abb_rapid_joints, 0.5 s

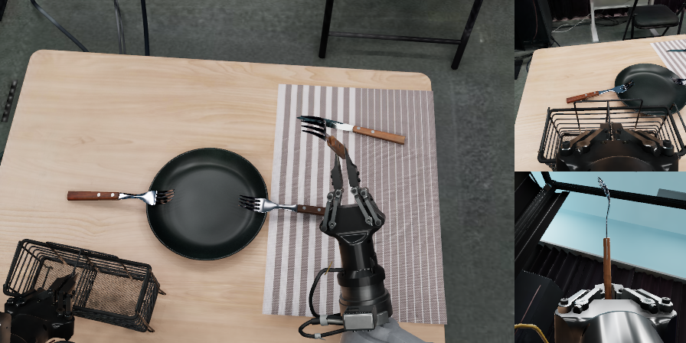R joints -42 56 -38 89 -9 23 64, 516 -56 247, 83 23 51, 6 -94 33, 10. L joints 5 19 75 -142 -77 -1 -27, 330 312 163, 74 -11 -67, -14 -99 0, 3. Camera 109 33 1030, 42 3 -90, 8 -100 0
T_ROB_R: MoveAbsJ [-42.3,56.3,-38.3,89.2,-8.9,23.0,64.3], vmax, fine, tool0;
T_ROB_R: g_MoveTo 10.3;
T_ROB_L: MoveAbsJ [4.5,18.9,75.4,-141.8,-77.4,-0.7,-26.7], vmax, fine, tool0;
T_ROB_L: g_MoveTo 3.0;

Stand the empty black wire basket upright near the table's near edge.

T_ROB_R: g_MoveTo 0.0;
T_ROB_L: MoveAbsJ [5.7,16.6,77.7,-140.1,-75.7,-3.0,-27.8], vmax, fine, tool0;
T_ROB_L: g_MoveTo 0.0;
